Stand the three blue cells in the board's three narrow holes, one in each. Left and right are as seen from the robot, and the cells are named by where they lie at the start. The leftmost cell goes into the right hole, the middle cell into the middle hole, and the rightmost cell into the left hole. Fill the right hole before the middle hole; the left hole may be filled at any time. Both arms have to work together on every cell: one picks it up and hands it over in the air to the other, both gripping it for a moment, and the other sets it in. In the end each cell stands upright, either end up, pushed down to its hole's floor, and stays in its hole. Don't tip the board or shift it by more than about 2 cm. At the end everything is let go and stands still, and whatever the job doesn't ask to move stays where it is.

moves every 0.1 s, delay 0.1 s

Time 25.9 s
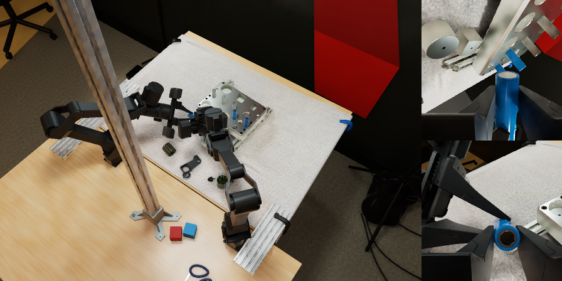C558 R485765449455541579589522540015 L483770452586548514520441578014

R500499500500501500485
hold
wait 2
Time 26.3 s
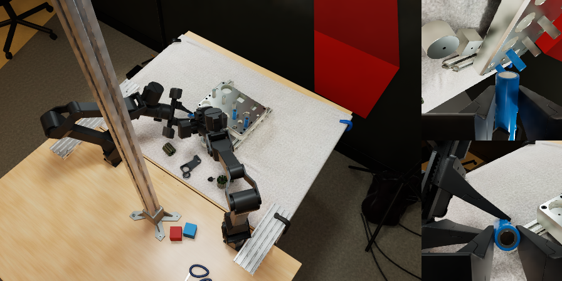C558 R485765449455541579589522539015 L483770452586548514520441578014

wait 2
L500500500501500500520
L500500500500500500520
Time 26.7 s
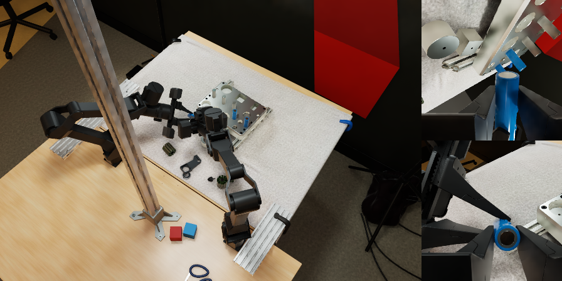C558 R485765449455541579589522539015 L483770452586548514520441578015

L500500500500500499519
hold
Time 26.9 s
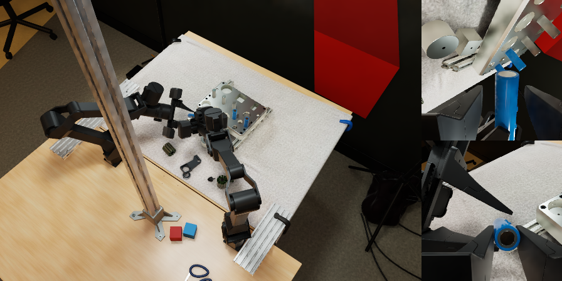C558 R486765449455541579589522539015 L483770452587548514520441578035

hold
hold
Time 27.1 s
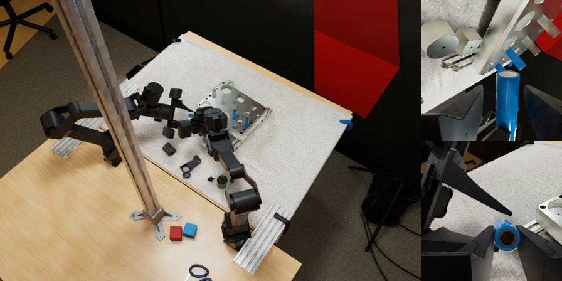C558 R486765449455541580589522539015 L483770452587548514520440578034

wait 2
R507492495500500499490 L490494499501498500500
R512483489499499498490 L479490497501497501500
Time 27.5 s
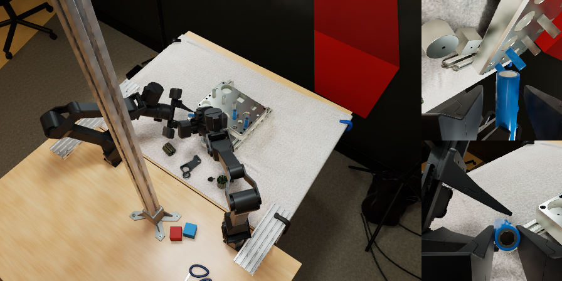C558 R486764449455541580590522539015 L483770452587547514520440578034

R523488493494499489490 L470485503501492501500
R532496501489498481490 L466481510501488501500
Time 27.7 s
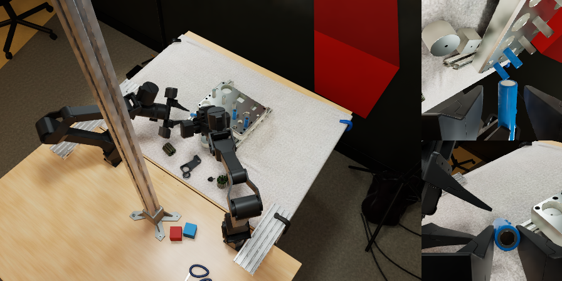C558 R489761447456544579590520539015 L478767451586548517518440578034

R539504506484496476490 L472484512501489500500
R541507508482494475490 L480489511501491500500
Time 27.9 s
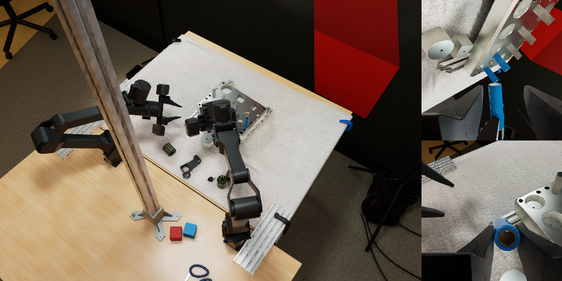C558 R496761448462556573591510539015 L471764454584548525511439578034

R543509509480491477490 L491495506501495500500
R544508510479489479490 L497497502
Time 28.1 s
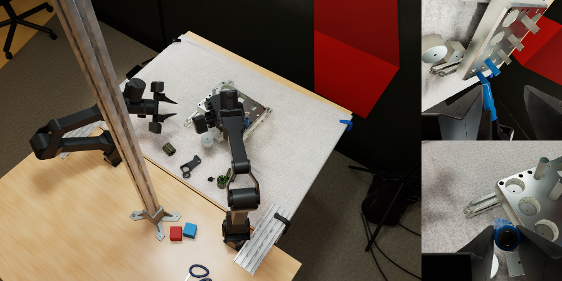C558 R504762449469571563590501543015 L468762456583548530507438578034

R545507509478487483490
R544508509477486486490
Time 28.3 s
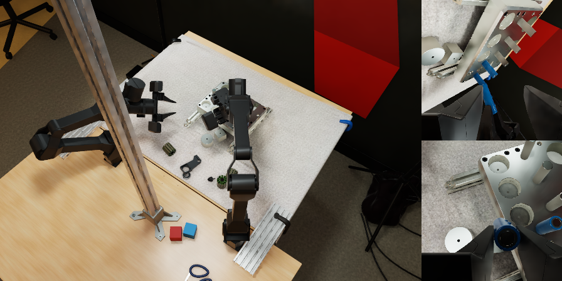C558 R513763451475583549586496551015 L468762456582548531506438578034

R539515512481488492490
R534521516486491495490
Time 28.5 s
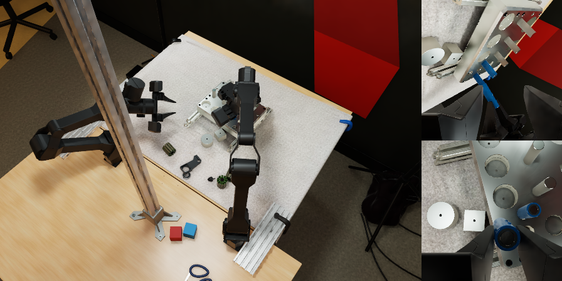C558 R522765453478592534580497560015 L468761456582548531506438578034

R522522515493496498490
R513519512
